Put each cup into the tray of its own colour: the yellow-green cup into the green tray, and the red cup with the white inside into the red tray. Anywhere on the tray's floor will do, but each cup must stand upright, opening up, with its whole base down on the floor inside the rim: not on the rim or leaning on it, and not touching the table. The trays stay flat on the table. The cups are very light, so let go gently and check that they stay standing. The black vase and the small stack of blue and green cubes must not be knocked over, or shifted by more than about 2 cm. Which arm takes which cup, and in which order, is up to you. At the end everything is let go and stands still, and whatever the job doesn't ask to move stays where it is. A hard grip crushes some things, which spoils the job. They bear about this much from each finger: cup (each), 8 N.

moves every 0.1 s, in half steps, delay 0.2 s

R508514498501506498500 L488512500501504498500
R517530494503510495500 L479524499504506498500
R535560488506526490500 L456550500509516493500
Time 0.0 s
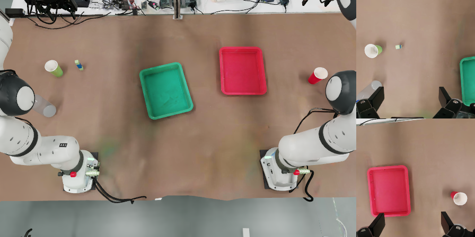C571 R640693441498600506600502497088e633646320 L375699431497600496599504510087e368645316

R553584478508540482500 L438572496512522491500
R564602466512554477500 L414596489519536483500
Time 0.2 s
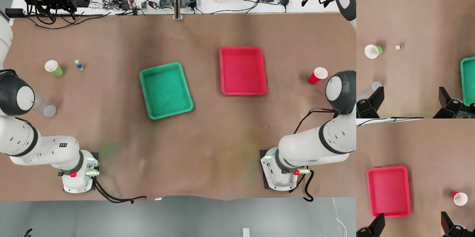C571 R641696442499600506600501495088e633646320 L374701431497600496600503509087e368645316

R568608456515562471500 L401612479525546478500
R565606453517568471500 L395618473530554473500
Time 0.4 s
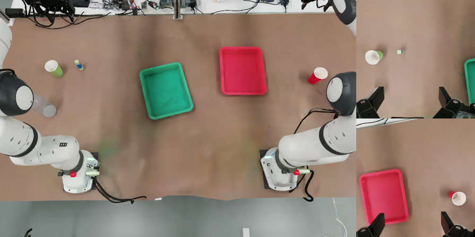C571 R645702443504600508599497485088e633645318 L369706433498600499600502503087e367645314

R560600450518570469500 L397616467532558473500
R555594451520570470500 L404608466535562472500
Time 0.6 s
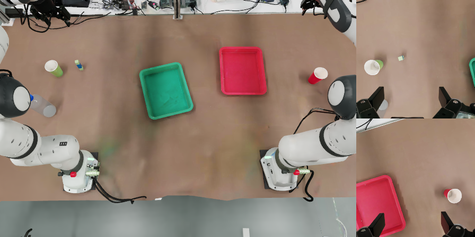C571 R650711442512599509595491469088e633644315 L361715434504600504600496491087e366644311

R552588456521570468500 L411602470535562472500
R554584460521570468500 L415594475537564473500
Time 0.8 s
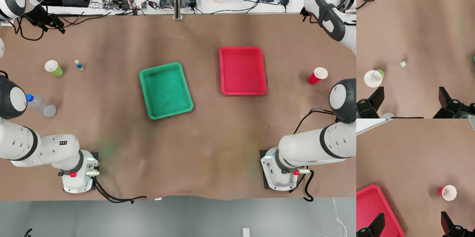C571 R656721439524597510584484448088e633644312 L350727433515598512595489473087e364643308

R554582464521570468500 L417590483537564473500
R556582468521570468500 L415590491537564473500
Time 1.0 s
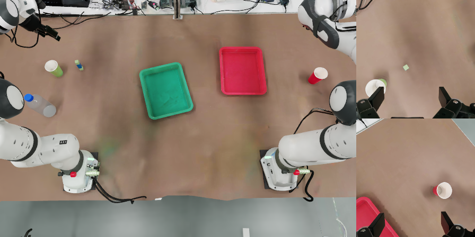C571 R660728436534594508572480434088e632643312 L342734431525596517589485457087e362643308

R556584475521570468500 L412594499537562473500
R558588481520572470500 L406598505537562473500
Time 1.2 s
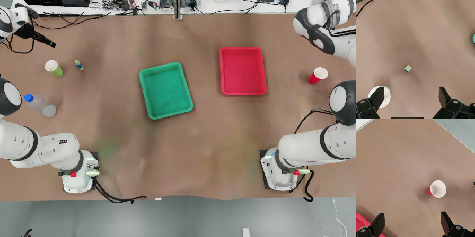C571 R664734433542590506557478421088e632644312 L335741429534592520579483442087e359644310

R559590483518572469500 L405598507535564472500
R560592485518572469500 L398598512533566471500
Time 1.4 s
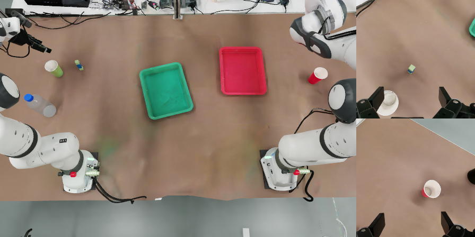C571 R667739431548588503545478413088e632644314 L330746428541588522572484432087e357645314

R562592481518572466500 L392602518533566471500
R566594483516572465500 L390612521532564473500
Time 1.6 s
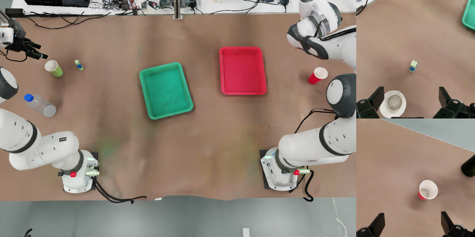C571 R670747430554584498527480406088e632645319 L323754427550584523559486421087e352649321

R569594485516572465500 L389622523532560473500
R577604487516572465500 L411620524526550476500
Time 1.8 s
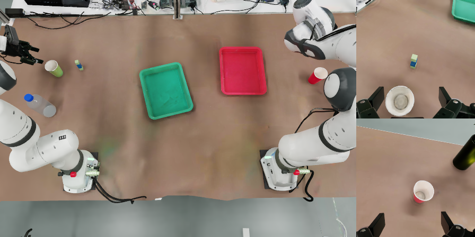C571 R674754427559580491509483402088e633647325 L315762426559578520545489411087e344655329

R582614488516572465500 L433616528521542480500
R576614489512562468500 L467590529515530486500
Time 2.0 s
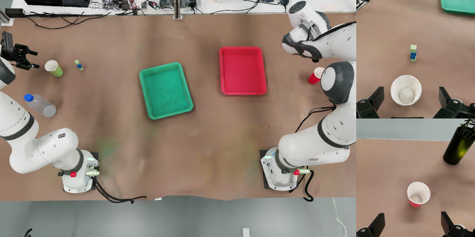C571 R679762425562577483490486401088e633650332 L307771425565574517532494405087e336663337

R571610491510554471500 L489562531511520490500
R553584497507536476500 L501528526507512492500
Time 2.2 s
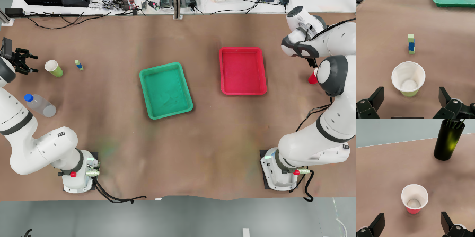C571 R686774422563573473467493406088e635656341 L301783425571570513521497402087e328674344

R541560501504522481500 L505502519506506494500
R524528507503512488500 L502486513506504494500
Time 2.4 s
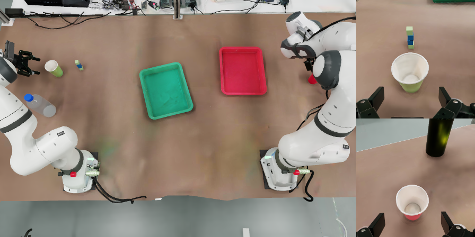C571 R690783420563570467457496410088e635661348 L300788427572569511517498402087e325679347

R514504511502506492500 L502484508505502496500
R510490511501502494500 L503484506503502495500
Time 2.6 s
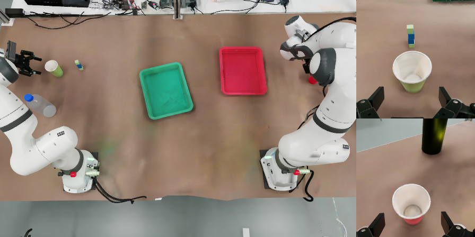C571 R691786420563569465454497411088e636664351 L300788428572569511517498401087e325681347

R508486510501502494500 L505488503503502495500
R507488504501502494500 L505490503
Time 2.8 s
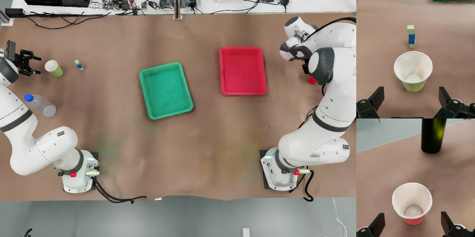C571 R692788420564568464453498412088e636665352 L300788428572569511516499401087e325681347

R507490504 L502496504
R506490501 L501500503
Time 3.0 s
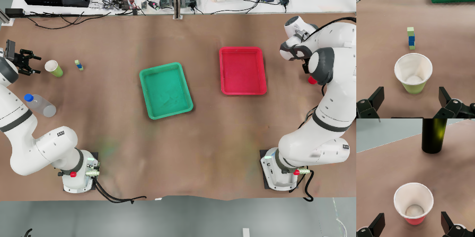C571 R692787421564568465452499412088e636665352 L301786428573568511516500401087e324681347

R503494502
hold
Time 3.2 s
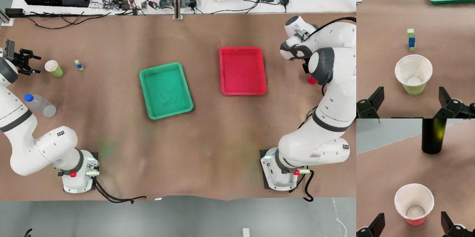C571 R693787421564568464452499412088e636665352 L301786429573567511516500401087e324681347

hold
hold
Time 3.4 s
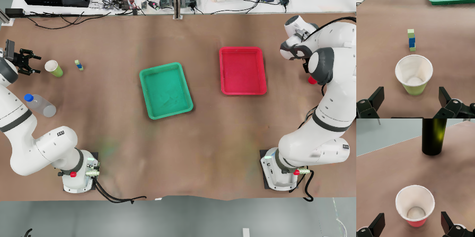C571 R693786421565567464452500412088e636665352 L301786429573567512516500401087e324681347

hold
hold
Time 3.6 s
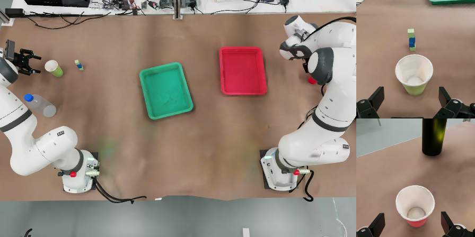C571 R693786421565567464452500412088e636665352 L301786429573567511515500401087e324681347

hold
hold
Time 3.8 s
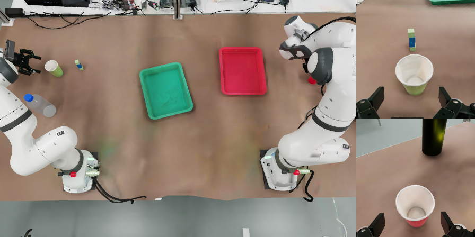C571 R693786421565567464452500412088e635665352 L301786429573567511515500401087e324681347

hold
R506512497 L511508502
R512524495 L523516504
R522550490 L541536510500504500500
R532570489 L556556512500506500500
R535578488 L556568512499506502500
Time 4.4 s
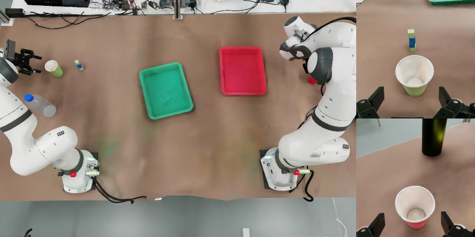C571 R694787420566566463452500413088e636666353 L302787429574566511515500401087e324682348

R535576488 L549572511
R528562491 L535562507
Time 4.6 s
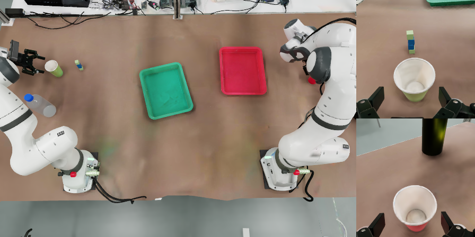C571 R696791419566565463451500413088e636668355 L306790430575565509513499401087e324683349

R522550494 L523550504
R514532499504498505500 L511532502501498505500
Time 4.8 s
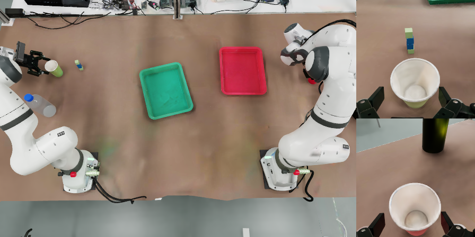C571 R699798417566565463451499413088e637671357 L311796431576565508511499401087e325685351

R507518504504498505500 L504518500501498505500
R501510505504498505481 L503510499501498505481
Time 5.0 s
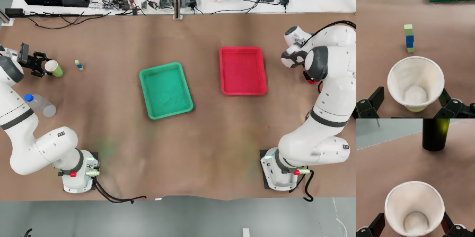C571 R700800417566565463451499413088e638672358 L312798431576565507511499401087e325686351

R501506505504498505481 L502506501501498505481
R501506505504498505483 L503506499501498505484
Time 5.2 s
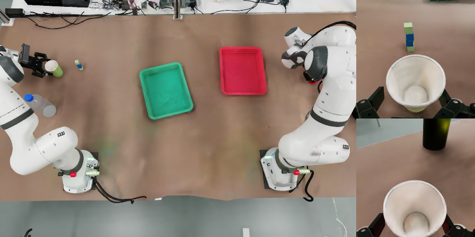C571 R701801417566565463452499412086e638672359 L312799431576565508511499401085e325686352

R500506504504498505493 L503506499501498505494
R499500495 L508498491
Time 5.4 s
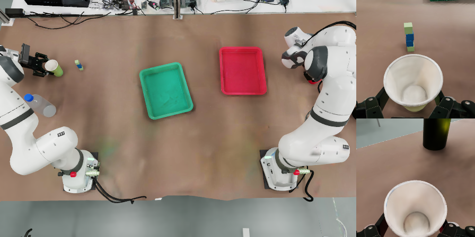C571 R701801417566565463452499412073e638672359 L312799432575565508511499401071e325686352

R494490483 L513486482
R491478476 L516472477
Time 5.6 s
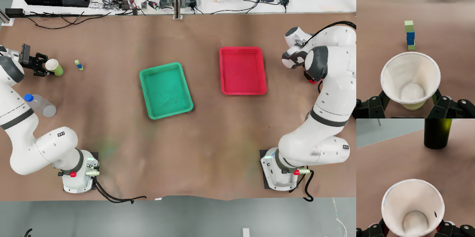C571 R701801418566566464452500412069e638672359 L312800432575566508512499401068e325686352

R487466471 L515460474
R487446474 L510442478
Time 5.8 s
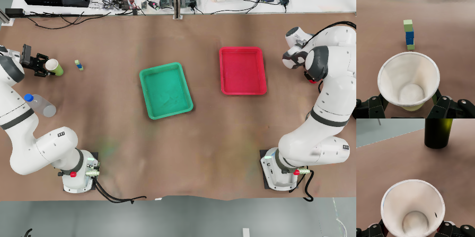C571 R702801417566566464452500412069e638672358 L313800431574566508512499401068e326685351

R488432477 L507430483
R489416479 L504418486
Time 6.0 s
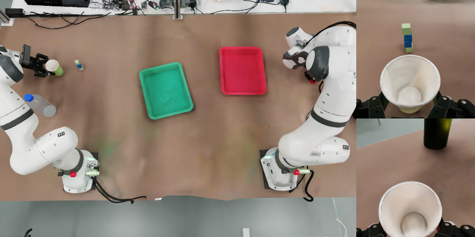C571 R701800417566566464452500412069e638671357 L314798430575566508512500401068e327683350

R490406478 L504412486
R488414477 L506420482
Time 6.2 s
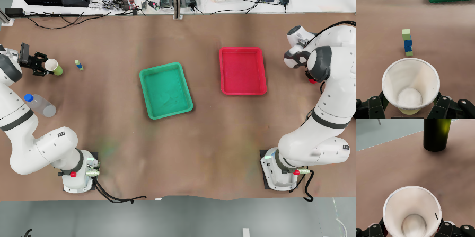C571 R701796417566567465452502412069e638668355 L314794430574566510512501401068e328680349

R486428476494498503500 L505432480493500500500
R484452476494500503500 L504456477491500499500
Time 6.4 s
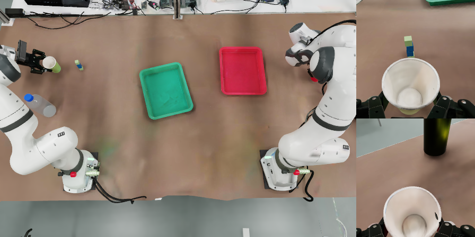C571 R702789417566567466452503412069e638665352 L314787431574567511512503401068e329676347

R484472476494500503500 L503474476491500499500
R484484476492500505500 L501488475491500499500
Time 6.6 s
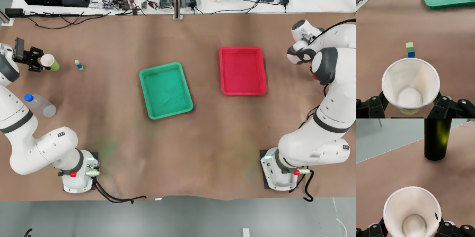C571 R702785417566567466452503412069e638663350 L314783431574567512512504401068e330674346

R483490478492500505500 L500492477490500501500
R483490478492500505500 L499490478490500501500
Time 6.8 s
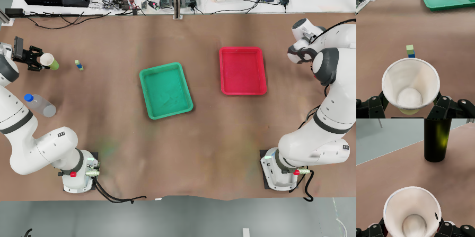C571 R702785417566567466452503412069e638662349 L314782431574566512512504401068e330674345

R484488479492500505500 L498490480490500501500
R485490482495500504500 L499488483491500499500
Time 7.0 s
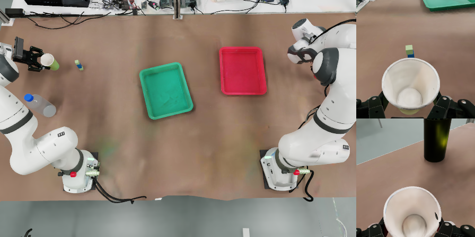C571 R702785416566567466452503412069e638662349 L314783431574566511512504401068e330674345

R487492487 L498492487493500500500
R491494492 L500496493
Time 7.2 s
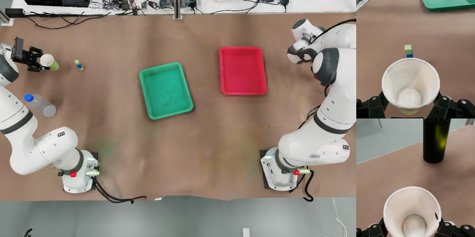C571 R701784415566566465452501412069e637662348 L314782429574567510512501401068e330673345

R496498495
hold
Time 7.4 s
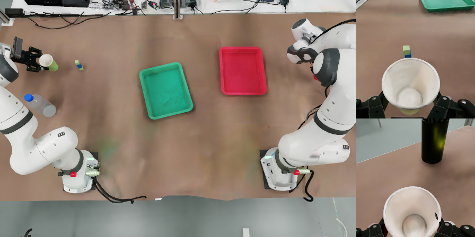C571 R700783414566567465452500412069e637661348 L314781429574567509512500401068e330673345

hold
R501504503
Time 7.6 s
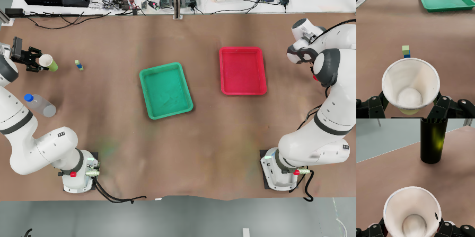C571 R700783414565567464452500412069e637661347 L314781428574567509512499401068e330673345

R501502503
R502502504
